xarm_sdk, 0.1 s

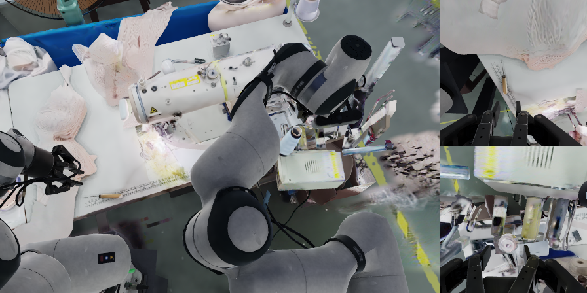R 458 -268 148, 3 0 -100, -21 98 0, 60. L 252 399 130, 1 -46 -89, 100 2 0, 31. Camera -45 12 1139, 37 -1 -93, 3 -100 2
right.set_servo_cartesian([458.4, -267.9, 148.0, -179.9, 1.5, -168.1])
right.set_gripper_position(571)
left.set_servo_cartesian([251.6, 399.1, 130.4, 179.9, 27.1, 91.2])
left.set_gripper_position(291)

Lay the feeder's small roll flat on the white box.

right.set_servo_cartesian([459.7, -269.0, 129.6, -179.8, 1.7, -168.0])
left.set_servo_cartesian([251.5, 399.1, 130.3, 179.9, 27.1, 91.2])
left.set_gripper_position(290)
